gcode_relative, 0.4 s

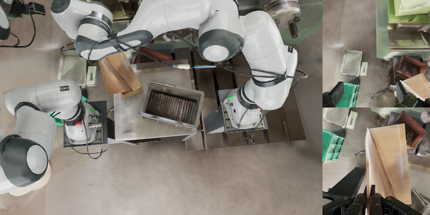R 228 277 283, 2 -1 -100, 23 -97 2, 7. L 349 484 454, 46 -2 -89, -2 -100 2, 89. Camera -236 16 1126, 23 -1 -97, -9 -100 -1

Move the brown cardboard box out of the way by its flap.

T1 G91 G1 X-28.3 Y-15.9 Z-1.7 A-0.4 B0.0 C-11.7 S0.1
